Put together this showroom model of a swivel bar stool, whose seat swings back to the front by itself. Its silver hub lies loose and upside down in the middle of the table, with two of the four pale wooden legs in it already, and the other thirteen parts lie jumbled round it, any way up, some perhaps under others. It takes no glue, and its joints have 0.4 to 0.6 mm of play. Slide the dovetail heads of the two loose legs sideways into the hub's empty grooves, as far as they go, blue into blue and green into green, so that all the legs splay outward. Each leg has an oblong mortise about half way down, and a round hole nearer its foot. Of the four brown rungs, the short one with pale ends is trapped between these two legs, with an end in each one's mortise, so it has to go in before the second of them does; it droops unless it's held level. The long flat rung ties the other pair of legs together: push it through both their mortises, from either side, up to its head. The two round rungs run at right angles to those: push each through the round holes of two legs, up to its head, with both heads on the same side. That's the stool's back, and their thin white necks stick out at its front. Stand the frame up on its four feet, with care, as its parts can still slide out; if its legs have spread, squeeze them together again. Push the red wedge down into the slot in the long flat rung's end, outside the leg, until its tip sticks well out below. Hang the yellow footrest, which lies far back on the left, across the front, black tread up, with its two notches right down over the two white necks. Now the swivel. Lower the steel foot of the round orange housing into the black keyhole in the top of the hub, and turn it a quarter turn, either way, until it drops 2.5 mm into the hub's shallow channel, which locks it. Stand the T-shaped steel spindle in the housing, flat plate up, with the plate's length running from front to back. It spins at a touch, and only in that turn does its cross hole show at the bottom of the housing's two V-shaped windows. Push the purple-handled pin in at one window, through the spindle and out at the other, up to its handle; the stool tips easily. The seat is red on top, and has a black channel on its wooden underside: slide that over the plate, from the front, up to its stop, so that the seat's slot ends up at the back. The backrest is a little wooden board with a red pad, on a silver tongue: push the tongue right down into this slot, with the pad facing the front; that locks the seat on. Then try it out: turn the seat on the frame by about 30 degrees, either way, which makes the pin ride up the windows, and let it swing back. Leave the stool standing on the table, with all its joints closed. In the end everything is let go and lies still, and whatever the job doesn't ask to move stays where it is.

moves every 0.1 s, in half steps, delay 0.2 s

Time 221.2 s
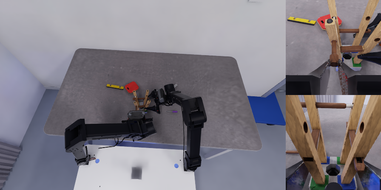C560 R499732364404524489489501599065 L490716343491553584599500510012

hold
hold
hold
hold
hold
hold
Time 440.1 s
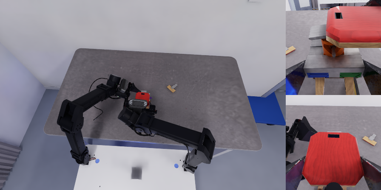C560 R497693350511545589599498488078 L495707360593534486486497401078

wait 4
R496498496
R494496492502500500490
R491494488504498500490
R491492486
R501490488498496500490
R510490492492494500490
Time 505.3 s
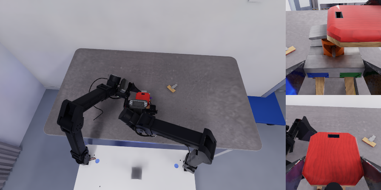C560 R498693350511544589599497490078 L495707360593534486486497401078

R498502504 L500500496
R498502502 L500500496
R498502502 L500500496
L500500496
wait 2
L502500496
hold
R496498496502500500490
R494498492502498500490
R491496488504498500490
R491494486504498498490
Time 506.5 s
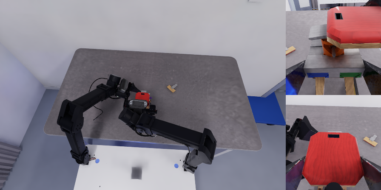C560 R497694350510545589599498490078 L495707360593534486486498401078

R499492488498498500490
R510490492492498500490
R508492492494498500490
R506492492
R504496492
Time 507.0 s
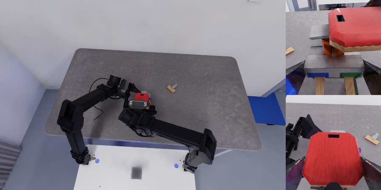C560 R497693348508547588600499492078 L495707359593534485485498401078

R504496492
R504494492
R504494492
R504496496
R502496498
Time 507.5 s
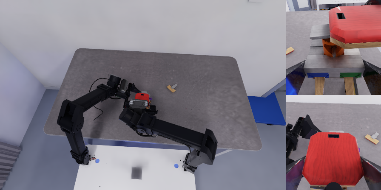C560 R497693348508547588600499492078 L495707359593534485485498401078

R502496498
hold
hold
hold
hold
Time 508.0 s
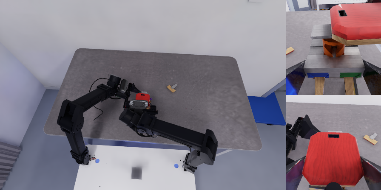C560 R498693348508547588600498492078 L495707359593534485485498401078

hold
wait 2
R498504498502502500490
R498506496504506500490
R498508496504506498490
R500506500
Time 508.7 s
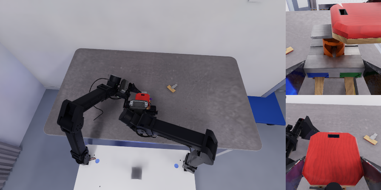C560 R497693347509545589600499490078 L495707359593534485485497401078

hold
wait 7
R502502500
R504504500
R502504500
hold
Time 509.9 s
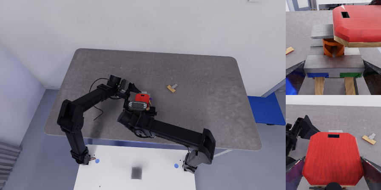C560 R497694347511545589599498489078 L495707359593534485485497401078

hold
hold
hold
R502498500
hold
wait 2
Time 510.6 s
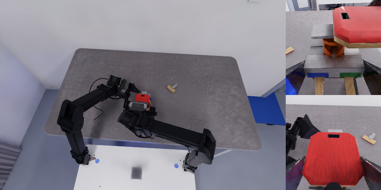C560 R497693347511545589599498489078 L495707359593534485485497401078

hold
R502502504
R506502508498500498490
R502500508500498500490
R498500504500498504490
R496500504
R496502504
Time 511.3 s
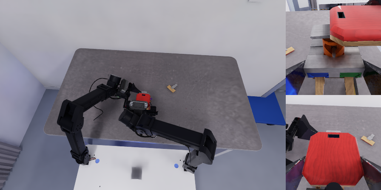C560 R498694348511544589599497489078 L495707360593534486485498401078

R494504502
R492504502
R492500502
R492498504
R496494504
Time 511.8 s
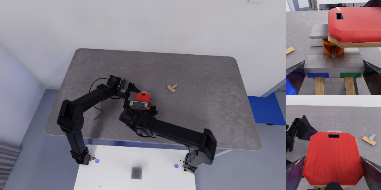C560 R498694349511544589599498489078 L495707360593534486486498401078

R498496502
R498496502
R500498502
R500500502
R500502502
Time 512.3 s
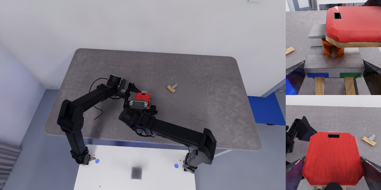C560 R498694349511544589599498489078 L495707360593534486486498401078

R496500502
R494498504
R494498502
R494498502
R494498502
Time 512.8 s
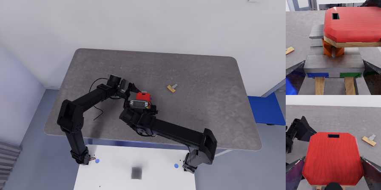C560 R498694350511545589599498489078 L495707359593534485485497401078

R494498500
R494498500
R496498500
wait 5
R498498508
R499498514502504500490
R499498512
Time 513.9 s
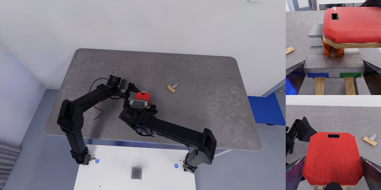C560 R498694350510545589599499489078 L495707359593534485485497401078

R501500514500504500490
R503502518498506500490
R505502522498508502490 L502502496
R505502518498508504490 L502500494
R505502514500506504490 L504500490
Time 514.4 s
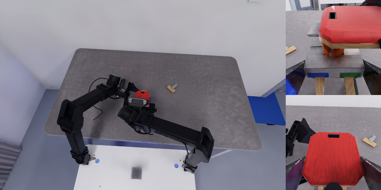C560 R497693352513545588599497487078 L495707361593534487488497401078

R505502512 L504500490
R504502510 L504500490
R504502510 L504500490
R505502512 L504500492
R502502510 L504500492
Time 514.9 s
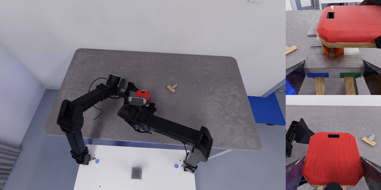C560 R497693353514546588599497486078 L495707361593535487487498401078

R500500510 L502498492
R500500510 L504498494
R500502510 L504500494
R502500510 L504500492
R500500508 L504498492
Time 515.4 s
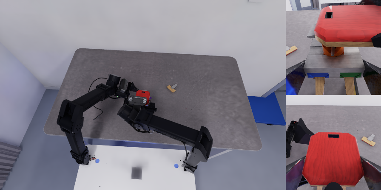C560 R498694353514546588599497486078 L495707361593535487487499401078

R500500508 L504498492
R502500508 L504498492
R502500508 L504498492
R500500508 L504498492
R500500508 L504498492
R502500508 L504498492
R502500508 L504498492
R500500508 L504498492
R500500506 L504498492
R498498502500500502490 L504498492
R494496498498500504490 L504498492
R492498498500502502490 L504500492
R490498500 L504498492
R492500500504502502490 L504498492
R492502500506500504490 L504498492
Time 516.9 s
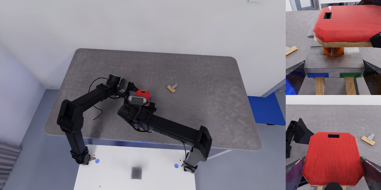C560 R497694353515546587599497484078 L495707361593535487487499401078

R496502502506498504490 L504500492
R498502502502496504490 L504498492
R498500502500494504490 L504498492
R500498504498494504490 L504498492
R498496504496498504490 L504498492
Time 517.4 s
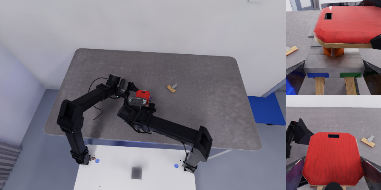C560 R497694353515544589599497485078 L495707361593535488487500401078

R496494504494502504490 L504498492
R494494504498504504490 L504498492
R492496502500506504490 L504498492
R492498502504504504490 L504498492
R492500502506502504490 L504498492
